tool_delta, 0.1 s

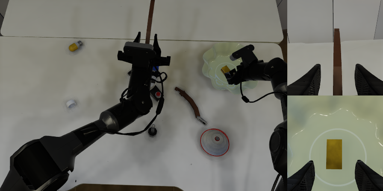R 334 813 426, -25 86 44, 86 -1 51, 47. L 10 594 421, 13 8 99, 99 0 -13, 39. Camera 863, 0 93 38, 100 0 0

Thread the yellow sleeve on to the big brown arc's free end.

R505499515499501500501 L500500500500500500499
